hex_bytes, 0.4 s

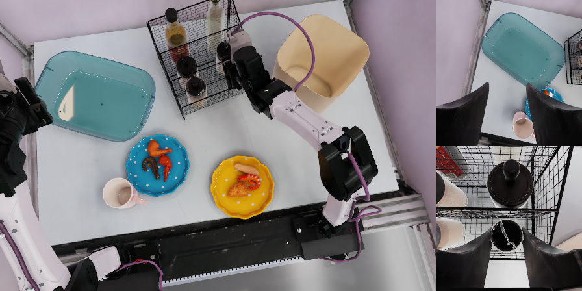R 43 910 476, -32 58 75, 92 -1 40, 40. L -405 661 261, -28 58 76, 94 0 34, 54. Camera 1046, -1 97 26, 100 1 0

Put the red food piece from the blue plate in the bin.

7EE80A8007FC7EB7FE3BF8008008008008008005D4
